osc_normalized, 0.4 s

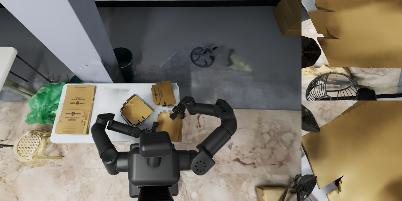R 362 -237 67, -10 -5 -99, 70 71 -10, 84. L 121 -131 80, -17 -76 -63, -19 -61 77, 0. Camera 64 12 1314, 33 0 -94, 0 -100 0

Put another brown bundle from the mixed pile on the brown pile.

[0.016, -0.051, -0.052, 0.005, -0.004, 0.227, -0.53, -0.059, -0.253, -0.050, -0.070, 0.006, 0.225, 1.00]
